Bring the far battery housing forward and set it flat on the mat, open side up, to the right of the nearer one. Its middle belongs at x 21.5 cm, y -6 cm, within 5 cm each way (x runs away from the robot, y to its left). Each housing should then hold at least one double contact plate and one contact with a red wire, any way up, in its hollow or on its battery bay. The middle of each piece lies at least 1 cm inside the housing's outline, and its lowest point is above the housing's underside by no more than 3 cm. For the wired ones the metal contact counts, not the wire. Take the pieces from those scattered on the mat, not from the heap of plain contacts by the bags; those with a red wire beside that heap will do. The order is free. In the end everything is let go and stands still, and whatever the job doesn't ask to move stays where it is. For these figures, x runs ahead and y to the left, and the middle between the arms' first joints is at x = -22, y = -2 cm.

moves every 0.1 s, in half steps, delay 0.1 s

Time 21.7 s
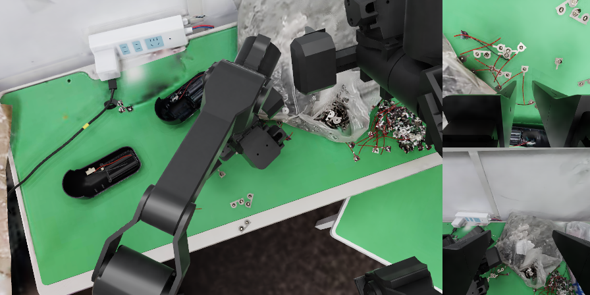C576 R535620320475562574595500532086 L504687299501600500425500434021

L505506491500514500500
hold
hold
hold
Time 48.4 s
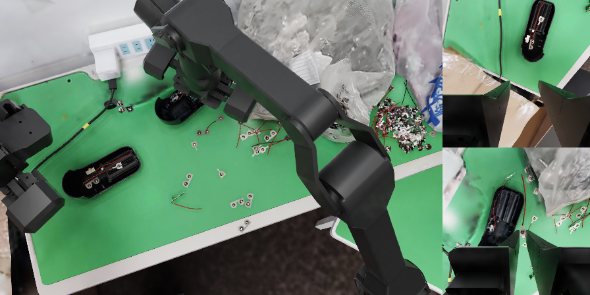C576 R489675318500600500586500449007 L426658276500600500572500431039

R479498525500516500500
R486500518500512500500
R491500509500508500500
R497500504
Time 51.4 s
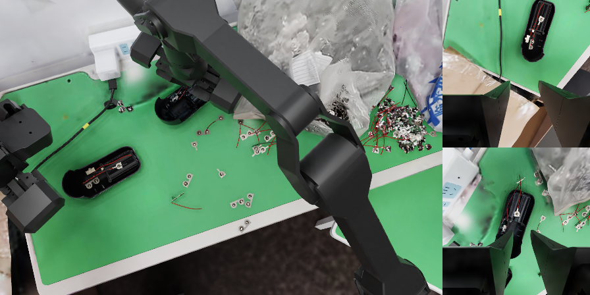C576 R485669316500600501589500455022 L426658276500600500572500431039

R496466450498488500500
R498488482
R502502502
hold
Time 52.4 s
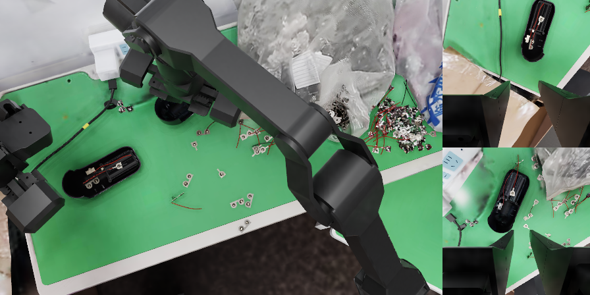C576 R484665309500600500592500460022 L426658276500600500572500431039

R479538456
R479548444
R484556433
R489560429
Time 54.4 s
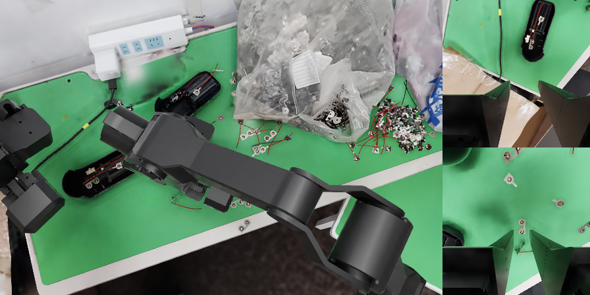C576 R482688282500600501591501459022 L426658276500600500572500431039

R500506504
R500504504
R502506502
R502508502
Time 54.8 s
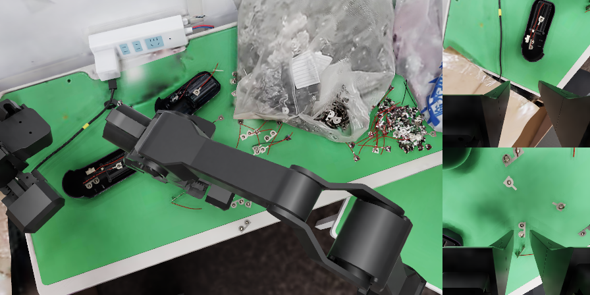C576 R482689282500600501591501459022 L426658276500600500572500431039

R500508502
R498508500
R498508500
R500508500
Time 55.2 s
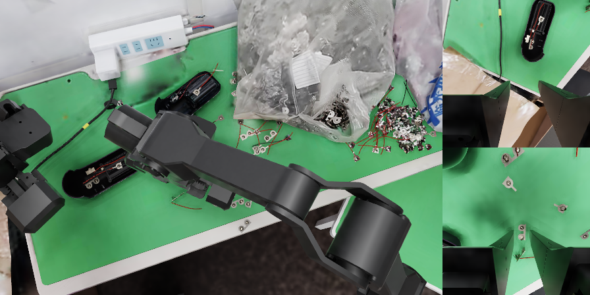C576 R482691283500600501591501459022 L426658276500600500572500431039

R500508498
R500510498
R498508500
R500500500
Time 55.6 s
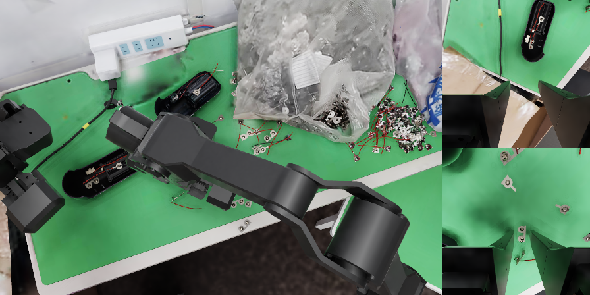C576 R482691283499600501591501459022 L426658276500600500572500431039

R500500500
hold
hold
R500502500500500500484
R500502500500500500484
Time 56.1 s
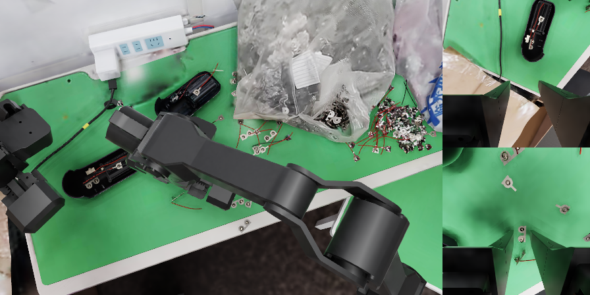C576 R483691283500600501591500459012 L426658276500600500572500431039

R498502500500500500495
hold
hold
hold
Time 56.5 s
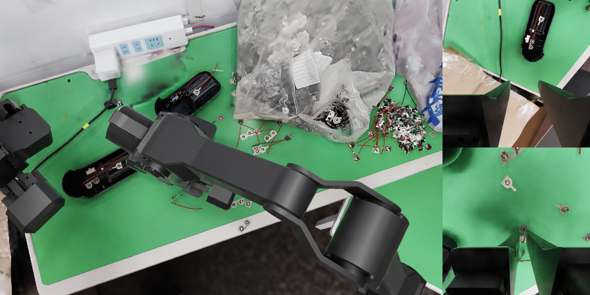C576 R483691283500600501591500459007 L426658276500600500572500431039

R500494500
R500486500
R497458525502516504500
R492434549503532506500
R491424574503534506500
R490424586502526504500
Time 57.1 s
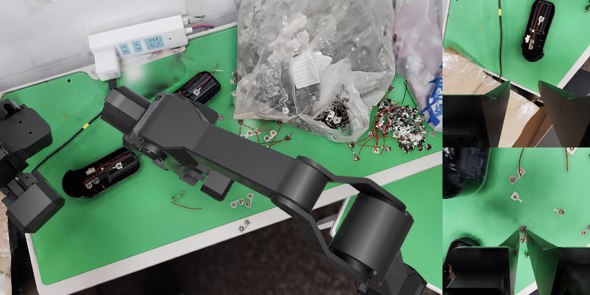C576 R481681291498600503583503445007 L426658276500600500572500431039

R494454553500512502500
R498482516
R500502496
hold
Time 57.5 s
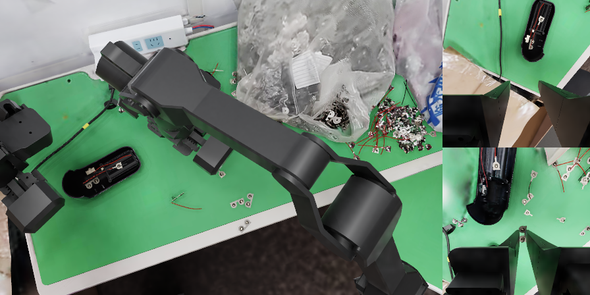C576 R480676298497600503581504441007 L426658276500600500572500431039

hold
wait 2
R497498508
R492496531500504500500
R487496556500508500500
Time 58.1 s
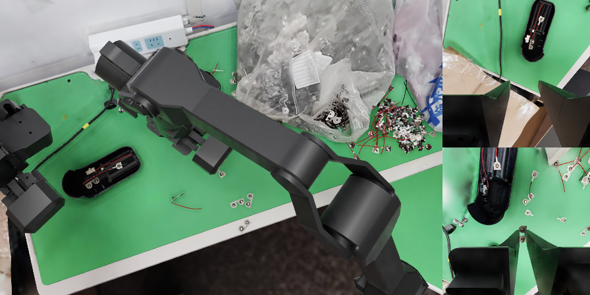C576 R480675300497600503580504440007 L426658276500600500572500431039

R487498574500510500500
R491500576500508500500
R496502565498506500500
R499504540500504500500
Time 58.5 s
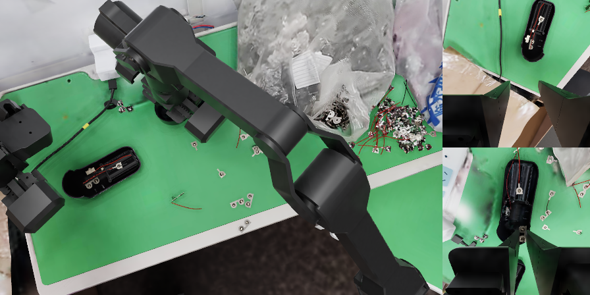C576 R478676315497600503576504435007 L426658276500600500572500431039

R500502516
R498502504
hold
hold
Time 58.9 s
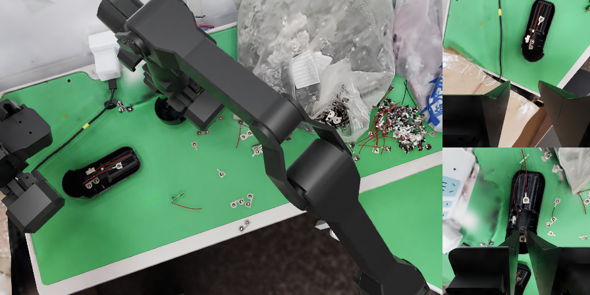C576 R478676317497600503576504435007 L426658276500600500572500431039

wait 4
R498514498
R495544495500504500500
R497572492
R499564490
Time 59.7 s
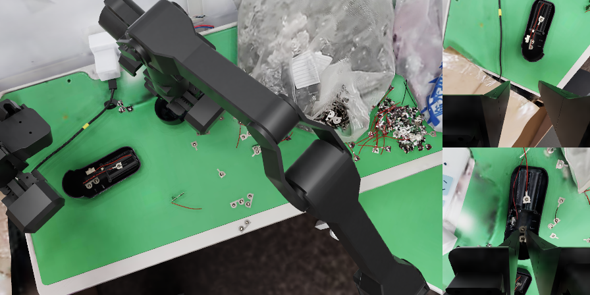C576 R477684315498600503575504434007 L426658276500600500572500431039

R501530494
hold
hold
hold
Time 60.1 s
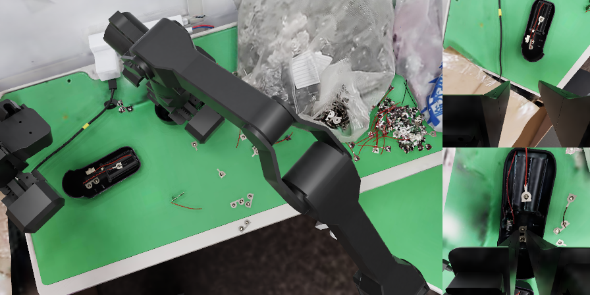C576 R477688315497600503575504434007 L426658276500600500572500431039

hold
R500500500500502500508
R500500502500502500508
R500486500500500500506
R500474498
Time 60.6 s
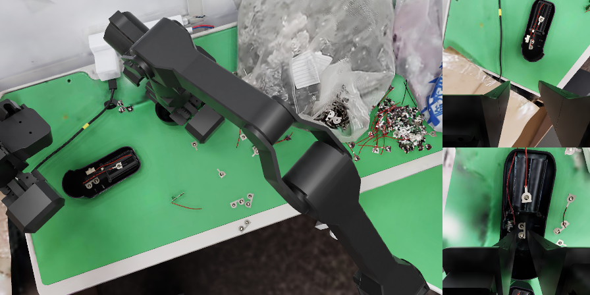C576 R477687315497600503574504433015 L426658276500600500572500431039

R500452498
R502434500
R522432501503502492526
R546444500506502483526
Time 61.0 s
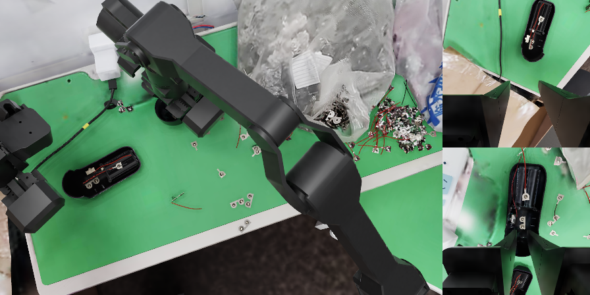C576 R479675315499600503574503433027 L426658276500600500572500431039

R557448501505500487514
R555448502
R554448500
R552448500
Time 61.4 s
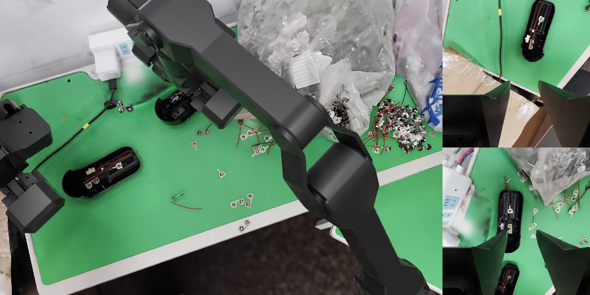C576 R490665316504600506574500433040 L426658276500600500572500431039

R532468500
R510490499
hold
hold
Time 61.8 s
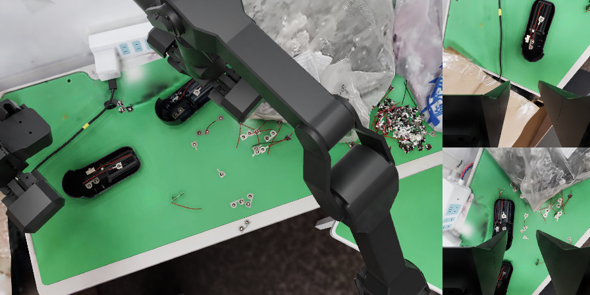C576 R493660315504600506575500434040 L426658276500600500572500431039

hold
hold
hold
hold
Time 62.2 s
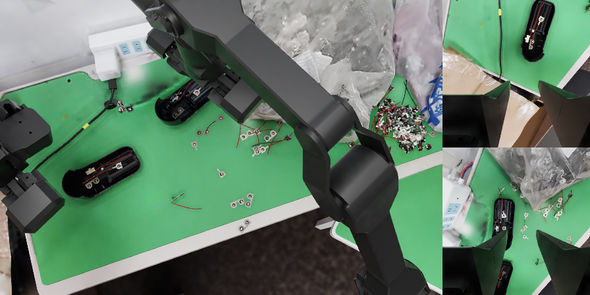C576 R493660315505600505575500434040 L426658276500600500572500431039

hold
hold
hold
hold
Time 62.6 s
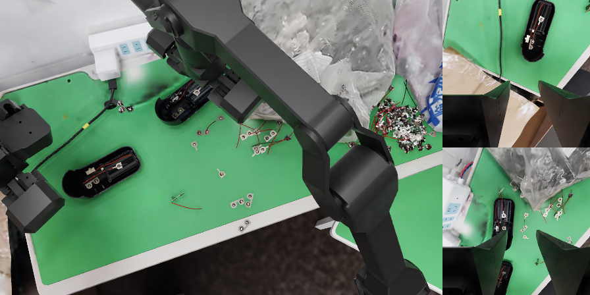C576 R493660315505600505575500434040 L426658276500600500572500431039

hold
hold
hold
hold
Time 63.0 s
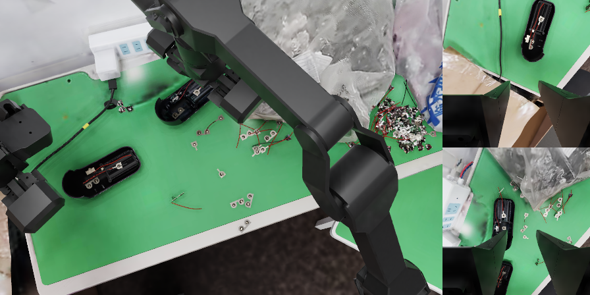C576 R493660315505600505575500434040 L426658276500600500572500431039

done
